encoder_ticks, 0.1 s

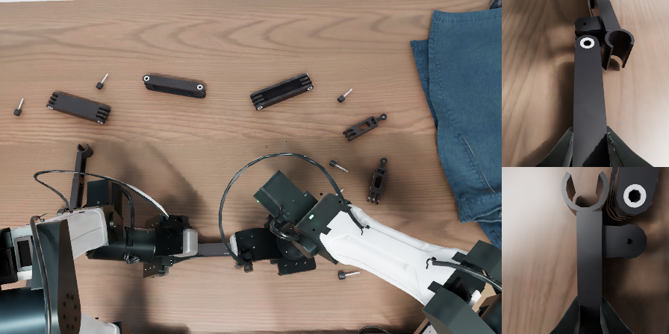R joints 46 93 47 -32 -15 -53, 178 -7 32, -4 32 -95, 99 17 1, 11. L joints 6 98 28 -29 53 100, 187 136 25, 1 -81 -59, -100 -2 1, 19. Camera 30 19 907, 34 1 -94, -2 -100 -2
2574,3108,2586,1681,1877,1442,11,2112,3159,2371,1713,2654,3186,19

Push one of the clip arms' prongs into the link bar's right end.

2578,3116,2593,1681,1863,1443,0,2112,3159,2371,1713,2654,3186,11
